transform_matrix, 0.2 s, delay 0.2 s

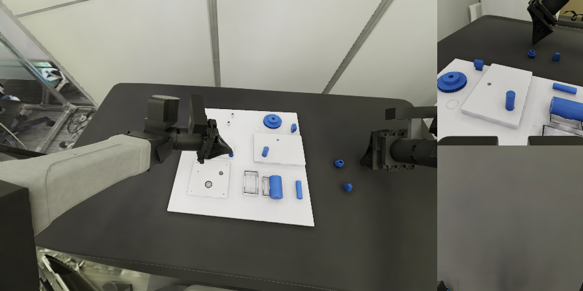R 466 -383 27, 59 5 -80, 9 -100 1, 42. L 453 27 77, 22 -92 -32, -97 -25 6, 1. Camera 191 13 515, 54 8 -84, 8 -100 -4
right matrix: 0.800 0.091 0.593 0.466 0.076 -0.996 0.050 -0.383 0.595 0.005 -0.804 0.027; gripper: 0.042
left matrix: 0.136 -0.966 0.220 0.453 -0.297 -0.252 -0.921 0.027 0.945 0.060 -0.321 0.077; gripper: 0.001

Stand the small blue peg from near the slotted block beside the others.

right matrix: 0.669 0.246 0.702 0.469 0.181 -0.969 0.167 -0.354 0.721 0.015 -0.692 0.097; gripper: 0.041
left matrix: -0.002 -0.999 -0.036 0.395 -0.236 0.035 -0.971 0.029 0.972 0.007 -0.236 0.094; gripper: 0.000
